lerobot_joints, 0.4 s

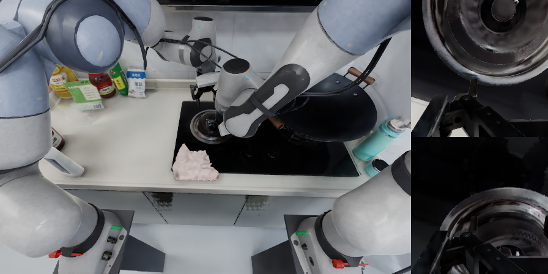R joints 12 12 24 -143 -22 161 34, 394 -50 56, 13 5 -99, -37 93 0, 74. L joints -25 34 -5 -98 -2 128 -49, 551 17 72, -11 -3 -99, -34 94 1, 73. Camera -102 -3 687, 59 3 -81, 3 -100 -1
{"right_j1.pos": 11.9, "right_j2.pos": 11.9, "right_j3.pos": 24.2, "right_j4.pos": -143.2, "right_j5.pos": -22.2, "right_j6.pos": 161.5, "right_j7.pos": 34.0, "right_grip.pos": 84, "left_j1.pos": -25.3, "left_j2.pos": 33.9, "left_j3.pos": -5.5, "left_j4.pos": -98.5, "left_j5.pos": -1.6, "left_j6.pos": 128.3, "left_j7.pos": -48.7, "left_grip.pos": 83}

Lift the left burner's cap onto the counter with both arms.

{"right_j1.pos": 11.9, "right_j2.pos": 11.6, "right_j3.pos": 24.1, "right_j4.pos": -143.5, "right_j5.pos": -22.3, "right_j6.pos": 161.5, "right_j7.pos": 34.0, "right_grip.pos": 84, "left_j1.pos": -24.8, "left_j2.pos": 36.6, "left_j3.pos": -5.5, "left_j4.pos": -96.1, "left_j5.pos": -3.9, "left_j6.pos": 127.5, "left_j7.pos": -48.7, "left_grip.pos": 84}
